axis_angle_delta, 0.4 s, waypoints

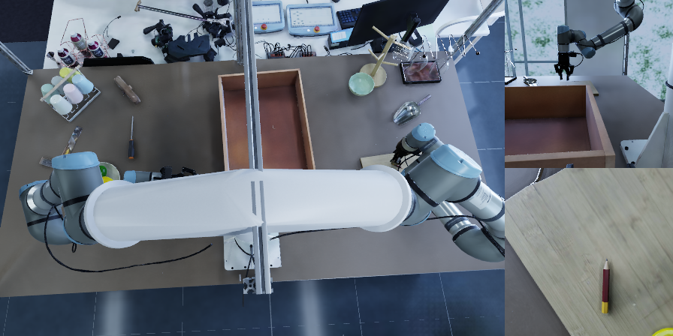R 342 -722 83, 1 -1 -100, -88 48 -1, 48. L 227 197 206, -6 -97 -24, -100 6 -1, 51. Camera -170 -5 1633, 31 -1 -95, -6 -100 0

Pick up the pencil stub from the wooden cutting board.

right position: -1.4 -1.2 -0.3; rotation: 0.01 0.21 -0.98 2.1; gripper: 4.8
left position: 0.0 0.1 0.0; rotation: 0.84 0.42 0.34 0.3; gripper: 5.0
